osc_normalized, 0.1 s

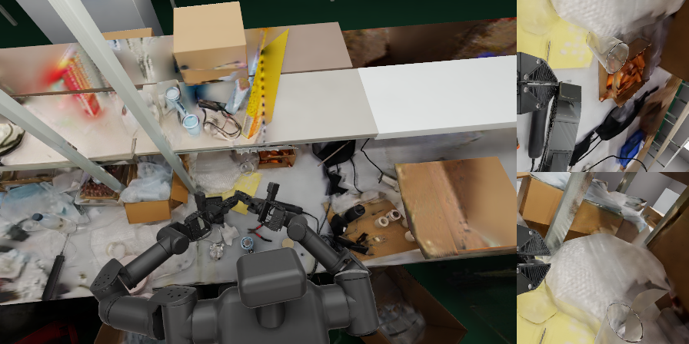R 471 84 151, 64 64 -42, 16 -65 -74, 10. L 452 101 134, 58 -70 -42, -49 -71 51, 3. Camera 51 12 1289, 42 -2 -91, -9 -100 -2

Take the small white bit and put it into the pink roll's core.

[-0.002, 0.002, -0.001, 0.000, 0.000, 0.000, 0.08, 0.000, 0.000, 0.000, 0.000, 0.000, 0.000, 1.00]
